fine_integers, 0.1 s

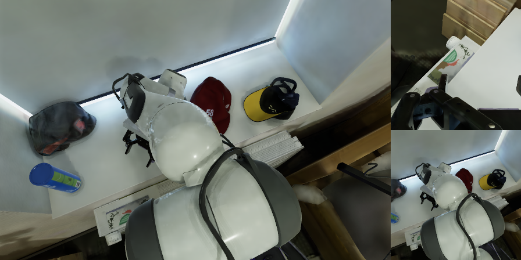R 523 -51 132, -16 73 -66, 94 32 14, 85. Camera 224 -66 900, 30 -26 -92, -66 -75 0
52328,-5070,13186,-13499,-20169,-7628,8541

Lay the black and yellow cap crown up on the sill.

47825,-12525,12218,-11200,-23386,-2321,4446
